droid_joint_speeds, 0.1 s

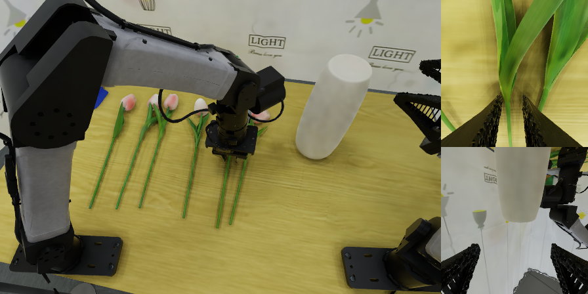R joints -41 62 48 -77 -82 89, 221 -275 257, 65 75 -14, -76 65 0, 93. L joints -54 119 83 -53 -2 -46, 230 2 13, 3 1 -100, -15 -99 -1, 28. Camera -90 -1 544, 55 5 -84, 5 -100 -3

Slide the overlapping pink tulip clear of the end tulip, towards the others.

[0.02, -0.03, 0.02, -0.03, 0.00, 0.00, 0.00, -0.01, 0.00, 0.00, 0.00, 0.07, 0.00, 0.79]
